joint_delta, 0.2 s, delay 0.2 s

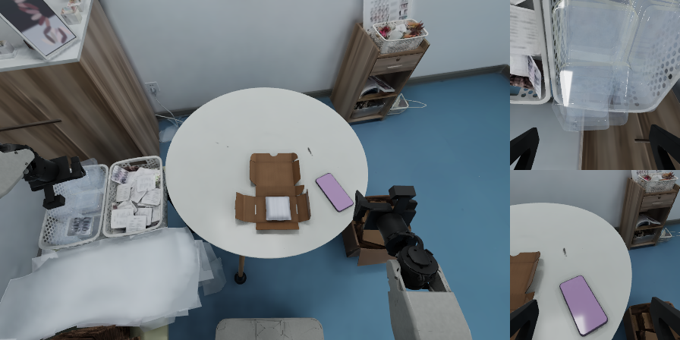R joints 30 -3 -4 125 -4 -26 0, 450 -256 234, 93 -3 -36, -3 -100 0, 89. L joints 48 75 -77 -74 -72 -37 19, 561 646 151, 33 11 -94, -32 95 0, 89. Torso joints -135. Base. Camera 165 60 834, 52 0 -85, -1 -100 0

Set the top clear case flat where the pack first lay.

L491482491533483519481501 B500500500
